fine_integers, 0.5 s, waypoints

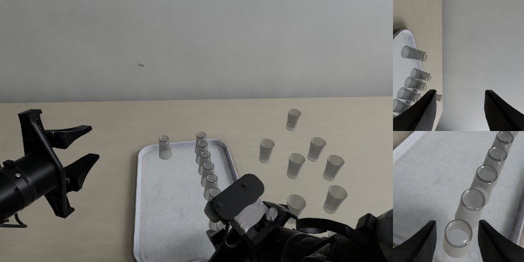R 254 -61 50, 62 41 -67, 57 -82 3, 40. L 329 164 177, 90 -38 -22, 27 7 96, 45. Camera 6 -21 462, 78 1 -63, 0 -100 -2
25398,-6073,5023,-25570,-8271,-11583,3985,32913,16450,17716,14530,11496,7034,4478

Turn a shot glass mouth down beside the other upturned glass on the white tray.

23114,-12015,12744,-25194,-7099,-10956,4550,32914,16452,17716,14528,11497,7033,4468
